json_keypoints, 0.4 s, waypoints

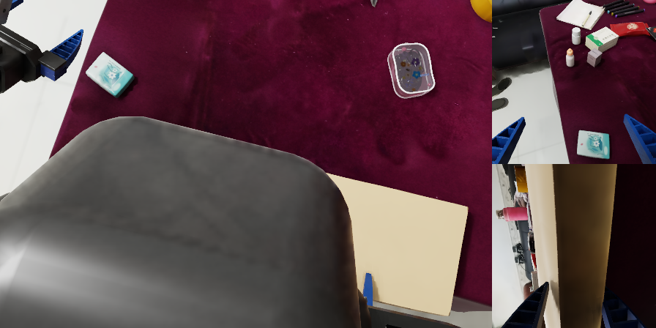R 79 -268 22, 93 1 -36, -36 0 -93, 49. L 342 317 238, 80 -21 -57, -26 -97 -1, 102. Camera 90 -53 949, 16 4 -99, 25 -97 0
{"right": {"points": [-32.6, -269.1, 65.4, 91.8, -267.8, 54.6, 67.1, -267.8, -9.8]}, "left": {"points": [246.3, 341.9, 306.6, 325.8, 257.8, 237.7, 357.8, 375.8, 239.1]}}

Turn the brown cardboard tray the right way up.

{"right": {"points": [-19.6, -268.3, 122.4, 102.3, -267.8, 118.4, 93.4, -267.8, 76.6]}}
